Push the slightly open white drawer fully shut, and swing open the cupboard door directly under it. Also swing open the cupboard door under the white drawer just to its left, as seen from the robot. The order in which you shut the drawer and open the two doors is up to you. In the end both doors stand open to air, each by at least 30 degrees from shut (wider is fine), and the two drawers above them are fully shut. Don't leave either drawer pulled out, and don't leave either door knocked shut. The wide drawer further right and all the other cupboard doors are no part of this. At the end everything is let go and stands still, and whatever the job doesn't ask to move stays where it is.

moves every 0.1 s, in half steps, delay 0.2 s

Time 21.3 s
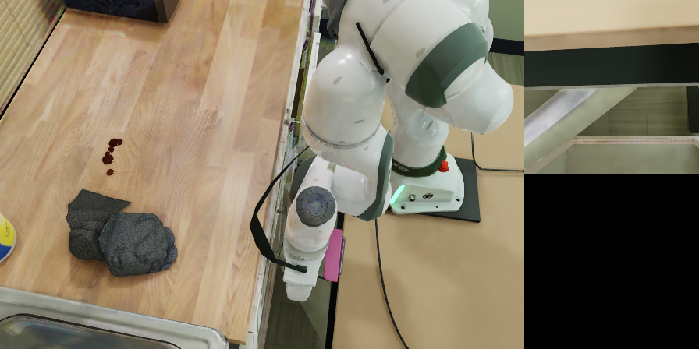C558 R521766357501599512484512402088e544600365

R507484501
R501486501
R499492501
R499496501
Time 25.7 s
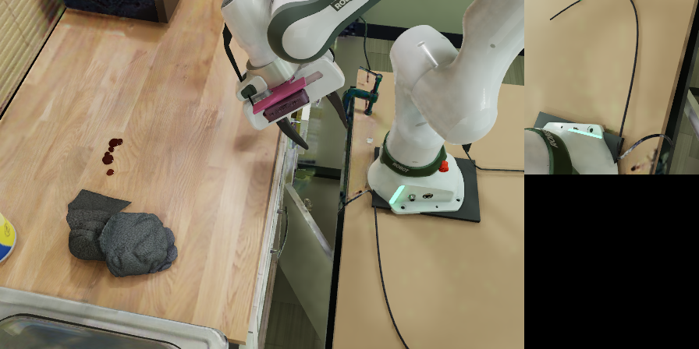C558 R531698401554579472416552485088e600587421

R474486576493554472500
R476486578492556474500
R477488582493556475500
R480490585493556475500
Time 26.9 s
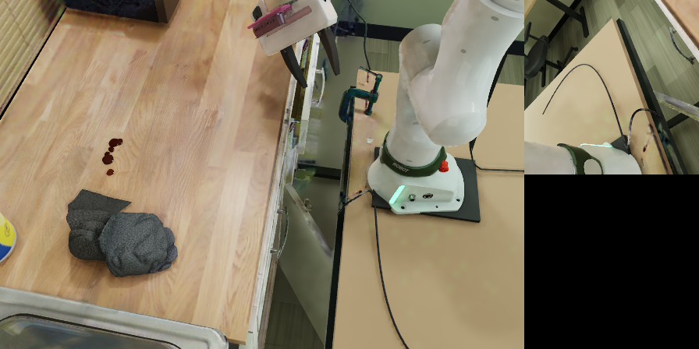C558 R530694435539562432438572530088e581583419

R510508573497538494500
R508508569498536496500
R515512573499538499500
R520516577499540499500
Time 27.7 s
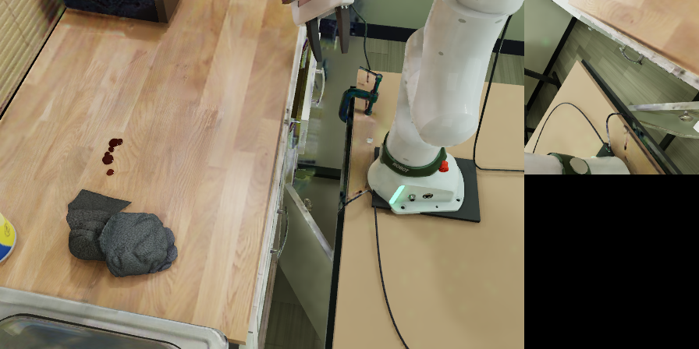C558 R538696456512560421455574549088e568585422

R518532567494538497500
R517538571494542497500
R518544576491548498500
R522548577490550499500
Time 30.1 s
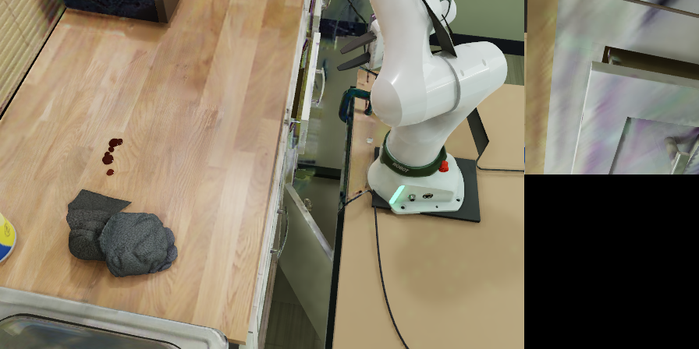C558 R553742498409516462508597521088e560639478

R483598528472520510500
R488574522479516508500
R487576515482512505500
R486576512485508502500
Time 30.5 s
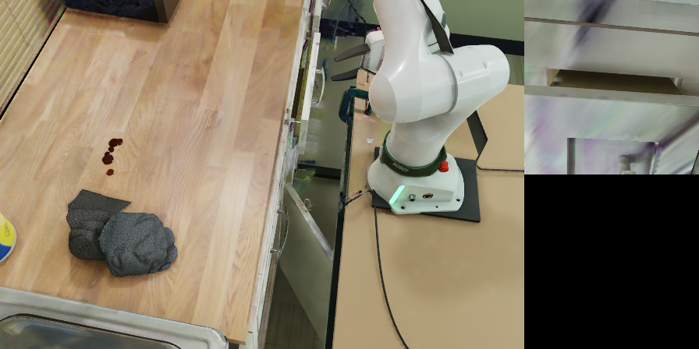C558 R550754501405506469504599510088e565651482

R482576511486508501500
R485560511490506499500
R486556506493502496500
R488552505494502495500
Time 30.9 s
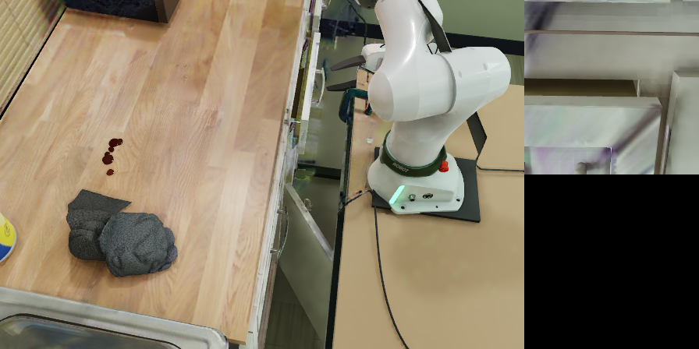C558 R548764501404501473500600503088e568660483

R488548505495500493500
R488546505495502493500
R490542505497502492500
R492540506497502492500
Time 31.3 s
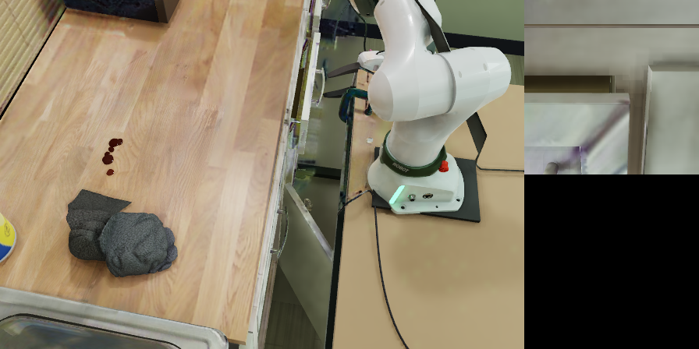C558 R546769500404500472499600502088e569666483

R493538505497502492500
R492536506497502492500
R490538505497502492500
R493534505495502493500
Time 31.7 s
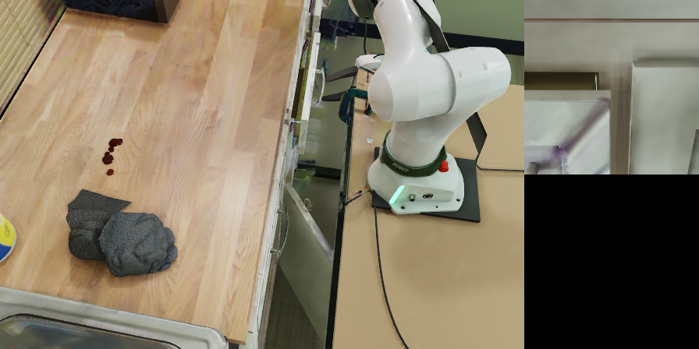C558 R546772499404501471500600502088e569668483

R493528505495502493500e506510500
R496524507495504493500e506506500
R498520509495504493500
R499516507497502494500
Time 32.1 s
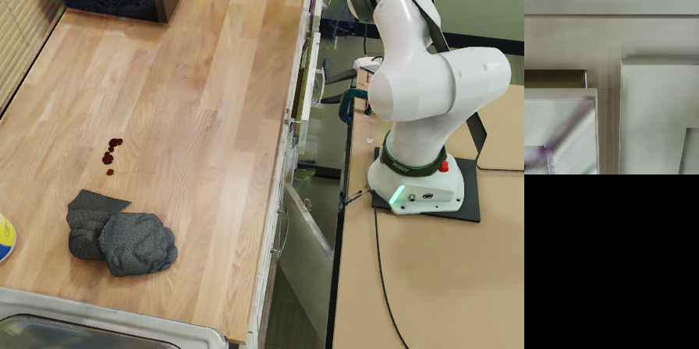C558 R545774499405501470501600502088e569669483

R500514506495502493500
R499512504497502494500
R497510503
R497506503
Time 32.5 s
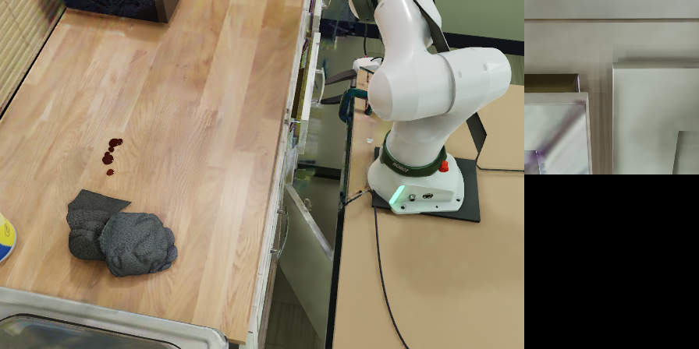C558 R545776499404503471502600501088e569669483

R499504501
hold
hold
hold
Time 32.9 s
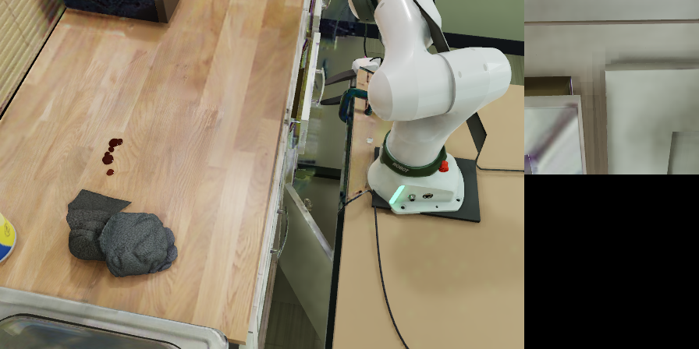C558 R544776499404504471503600501088e569669483

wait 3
R494498497
R490498496
R487498494
R481498491
R478498488
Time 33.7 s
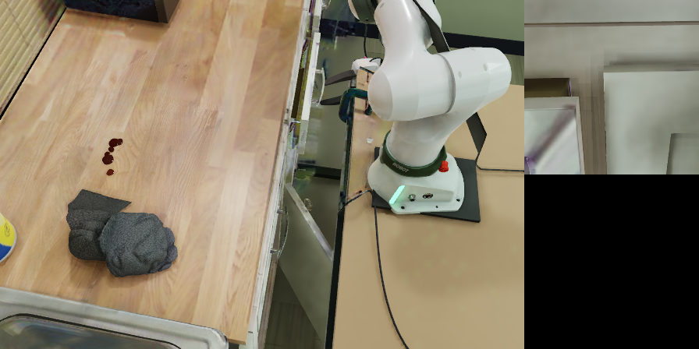C558 R544777500404503472503600501088e569669483

R479498487
R478498486
R478496486
R479496487
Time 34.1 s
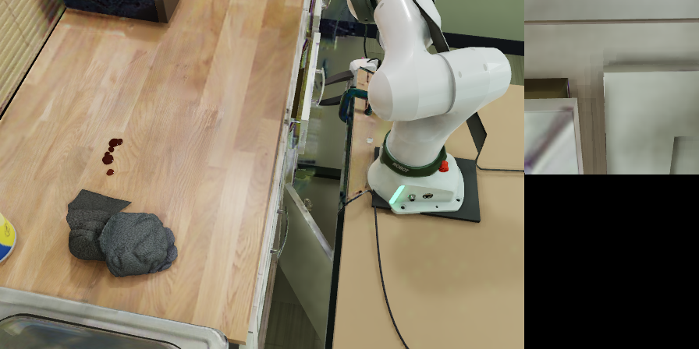C558 R542777499404503472502600501088e568670483

R478494486
R477492487e490474499
R478492488e492474500
R477488490501504499500
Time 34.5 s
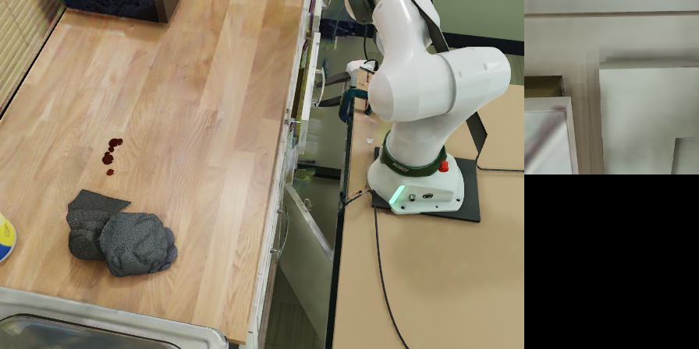C558 R540778498404502471503600500088e567670483

R477484493
R480482495
R477480496501506499500
R471480496501506499500
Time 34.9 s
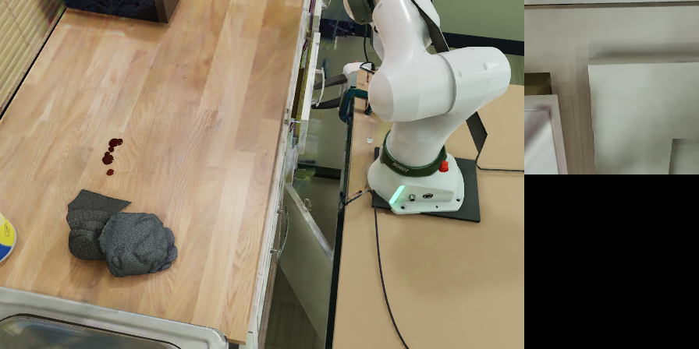C558 R538779497404502472503600500088e566670483

R469480496501506499500
R463480496503506497500
R461480495
R461480495
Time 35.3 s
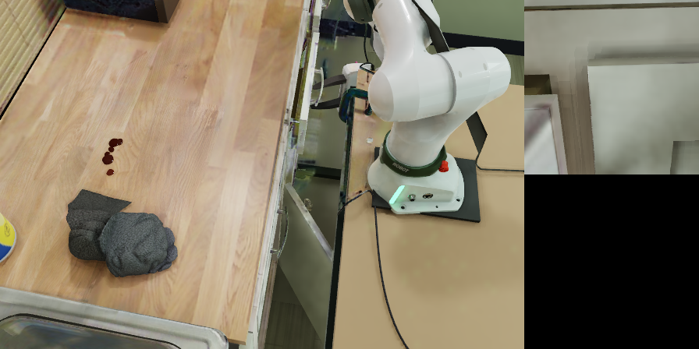C558 R537779497403502474503600499088e566669483

R461480495
R460480494501502499500
R461480492
R461480492
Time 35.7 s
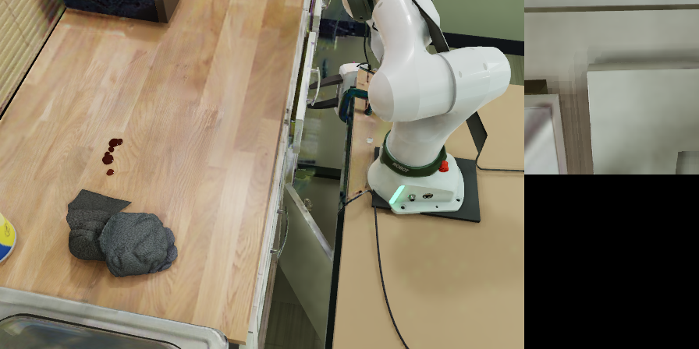C558 R534779498403503476503600500088e565668483

R464480492
R464480492
R463480493
R463480493
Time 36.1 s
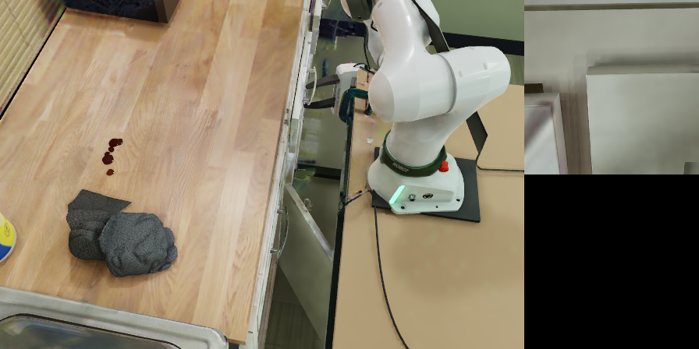C558 R532779498403502476502600500088e565668483

R459480495
R453480495
R449480494
R445480496
R500500500500500500500
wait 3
R494504497
R487506494501500499500
R484516494
R484524494
R481528494
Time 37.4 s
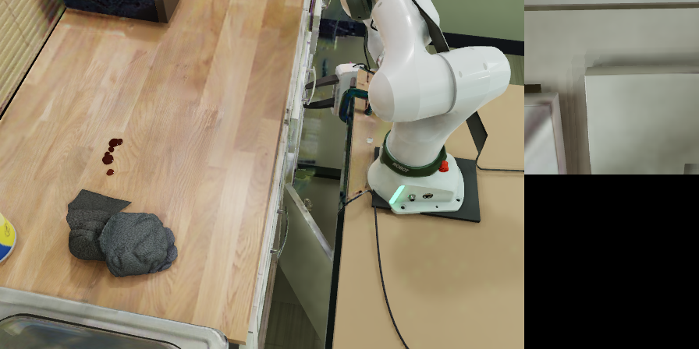C558 R531779498403503477503600500088e564668483

R483530495
R480528495
R477526496
R477524496
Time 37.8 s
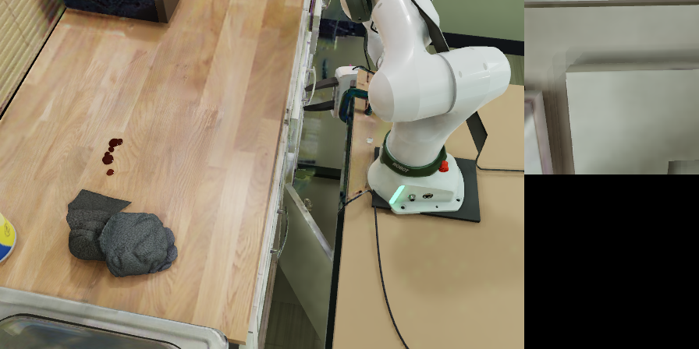C558 R531782498403503478503600500088e565669483

R481522497
R487526496
R490532496501498496500e507514501
R490534496503498494500e507514501
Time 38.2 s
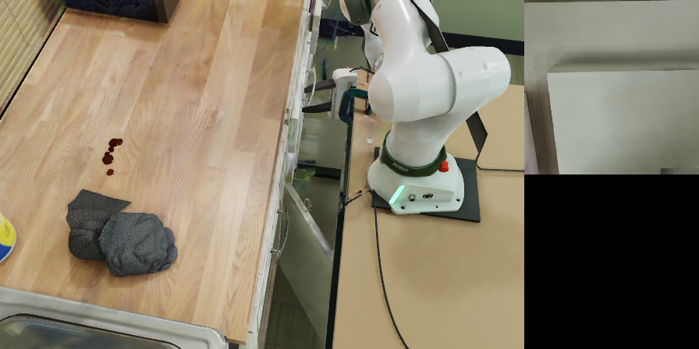C558 R529783497403502477502600500089e565671483

R490538496501498493500
R490528496504496487493
R490516496505494483493
R490504496506494478485
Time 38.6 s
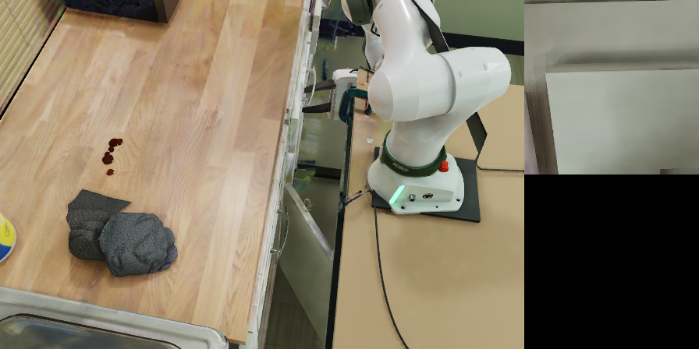C558 R529783497402501479501600500088e566671483

R489494498507496474488
R487490496507496474487
R487486496506496478492
R487490494505496483500
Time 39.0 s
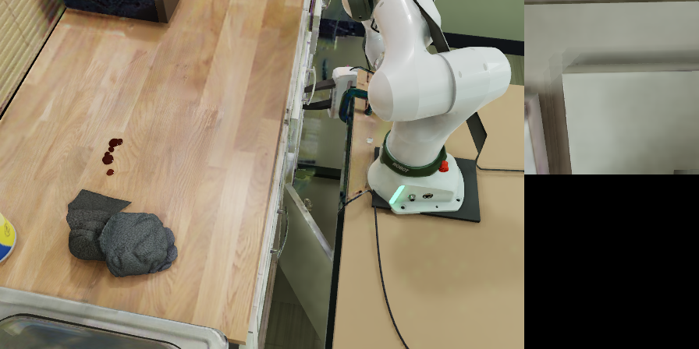C558 R529781498402503478503600500072e565668483

R490494491504496487500
R492494488501498490500
R492494488501498493500
R500500500500500500500
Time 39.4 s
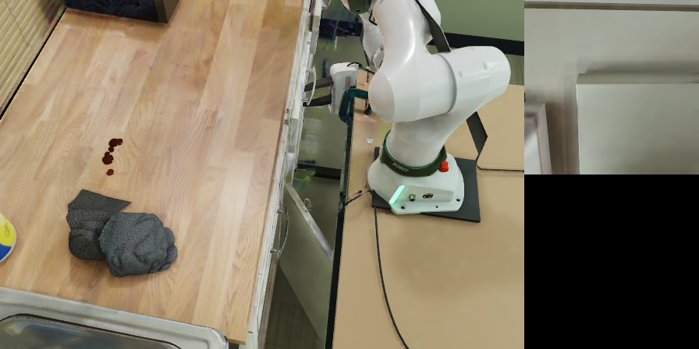C558 R528780499403509478509600502067e563663483

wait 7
R500500500500500500494
R500500500500500500494
R500502500500500500488
R500504500501500499488
R500506500501500499488
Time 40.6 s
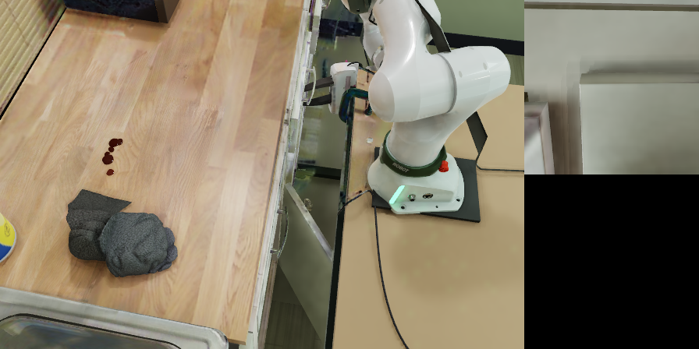C558 R528780499403508478508600502062e563663483

R497510500503500497488
R497510500503500497494
R497510500503500497494
R513506498500498500494
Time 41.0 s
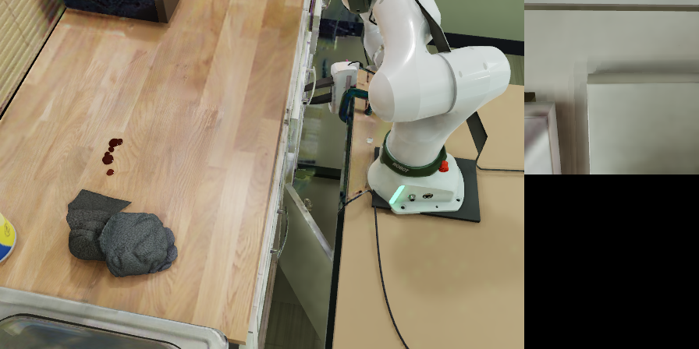C558 R529779499403508478507600502056e563663483

R527500494500494503504
R541500494500492506500
R556500494499490507500
R566500495499488510500
R576500496498488511500
R578500500498488511500
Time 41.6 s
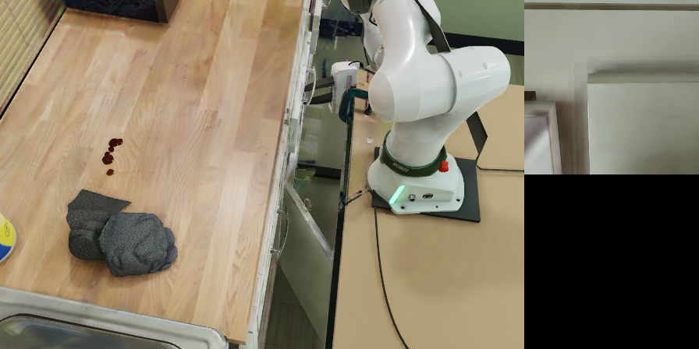C558 R529779499403507476507600502056e564664483

R578500503498490511500
R574500507496490510500
R570500509498490509500
R566500514497488506500
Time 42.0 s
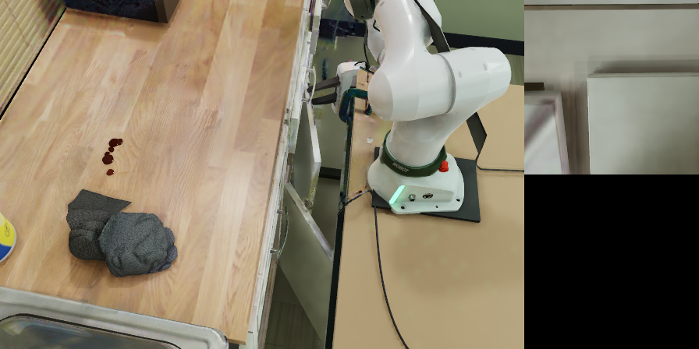C558 R534779498404502472502600501056e567668483

R562500515497488506500
R558500517499488504500e555528501
R556500518499490504500e557524500
R552500517499494504500
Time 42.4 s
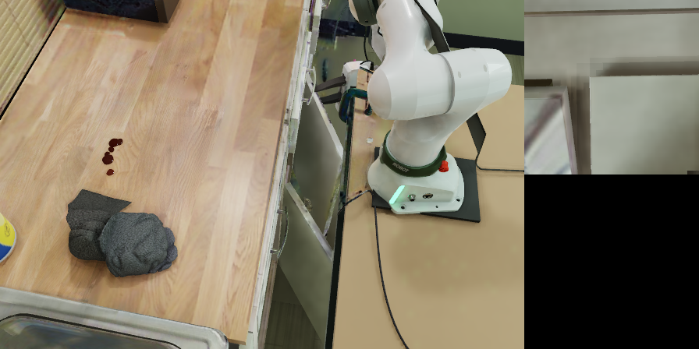C558 R538779499405499467499600500056e571672483

R552500520500494503500
R551500521
R546500520499496501500
R542500519
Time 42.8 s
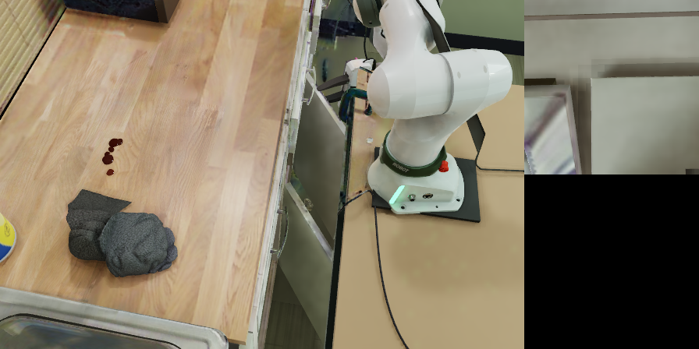C558 R541779500407498463498600500056e573674483

R538500518
R535500515
R532500515
R532500515
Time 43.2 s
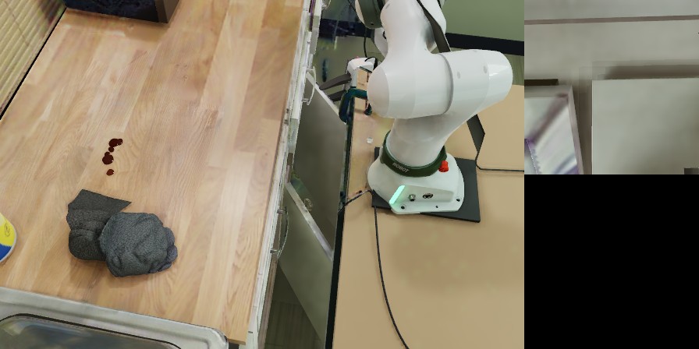C558 R542779500407498462498600499056e575675483

R530500514
R530500514
R530500514
R530500514500500503518
R530500514500500503518
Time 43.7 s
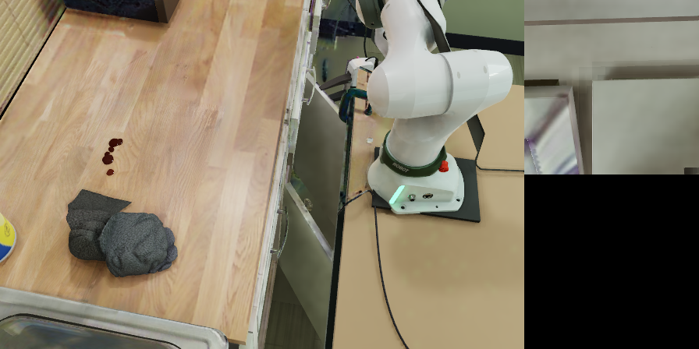C558 R542779500407498462498600499056e575675483

R528500511499498501510
R518500500
R507500490499494501500
R496500486499494501500
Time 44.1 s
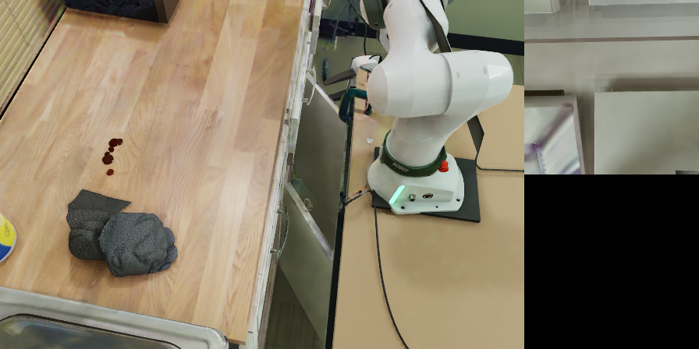C558 R546779504407499464499600500072e578676483

R501498484
R511498485
R516498488
R521498489
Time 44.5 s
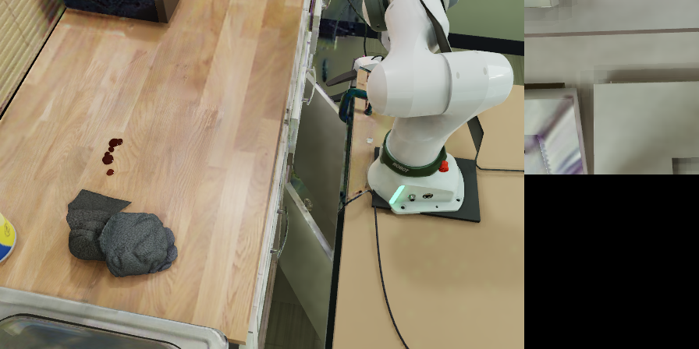C558 R547779502407497462498600499072e579677483

R525496490
R526496492e523490502
R526496492e526490501
R524496494506502503500
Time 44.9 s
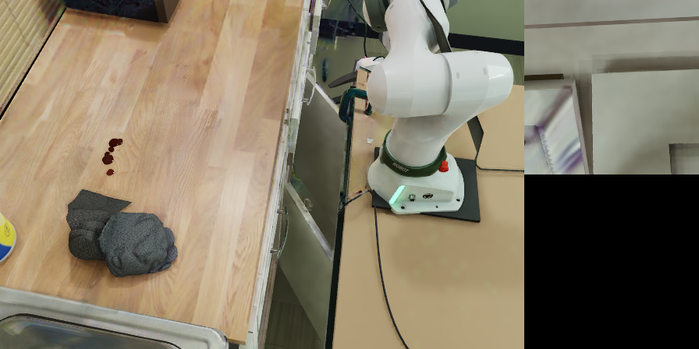C558 R549779501408498461498600497072e580677483

R514496499506504503500
R504496501506504503500
R499498501506502503500
R497498500
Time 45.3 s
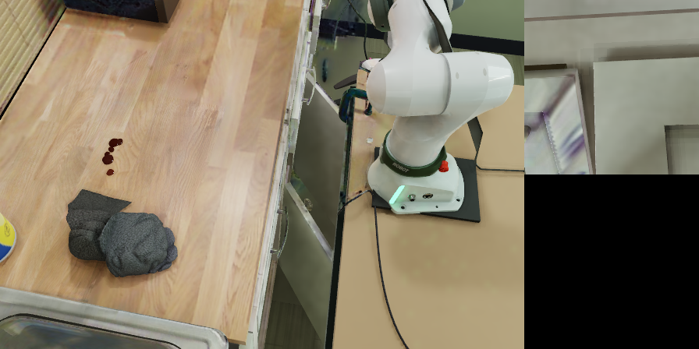C558 R553779500408497461498600497072e582677483

hold
hold
hold
hold
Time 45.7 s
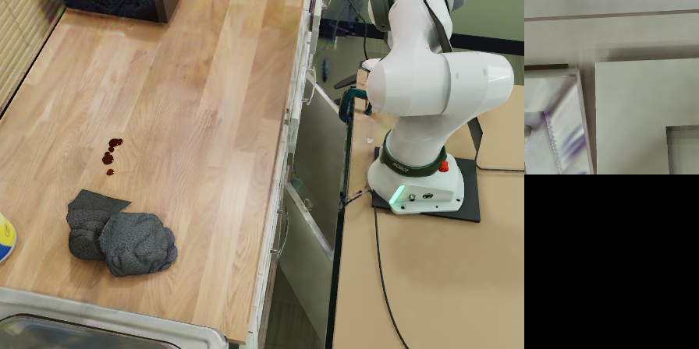C558 R553779500408497461497600498072e583677483

hold
hold
hold
R497496500
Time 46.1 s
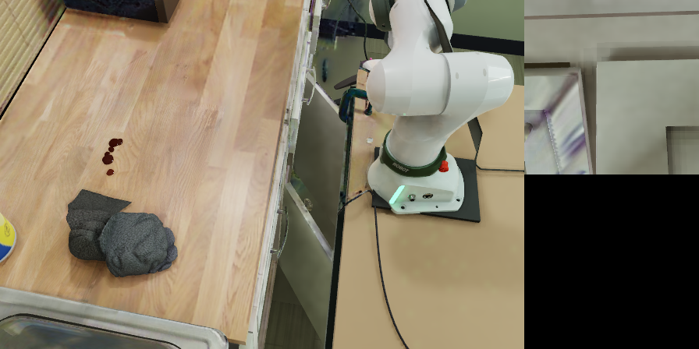C558 R553779500408497461497600499072e583677483

R497494500
R497494500
R499494499
R499496499
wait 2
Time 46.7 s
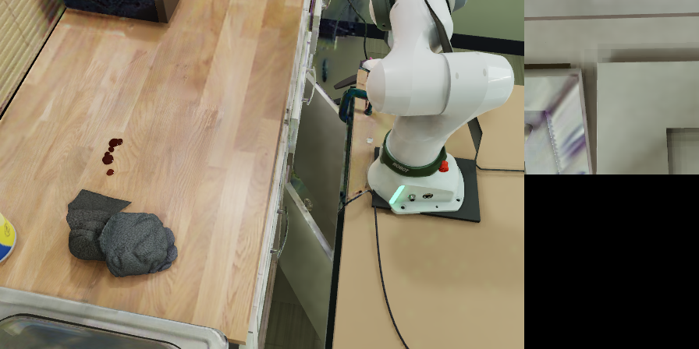C558 R553779500408497461497600500072e583677483

hold
hold
hold
hold
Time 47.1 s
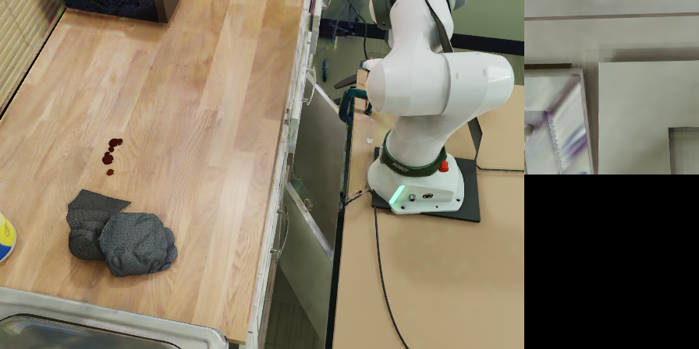C558 R553779500408497462497600499072e583676483

hold
hold
hold
hold
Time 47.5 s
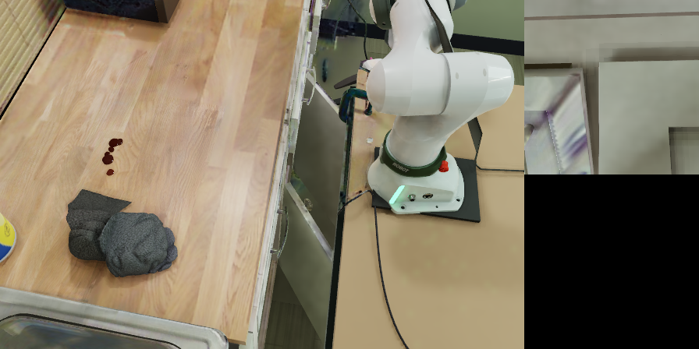C558 R553779500408497462497600499072e583676483

done
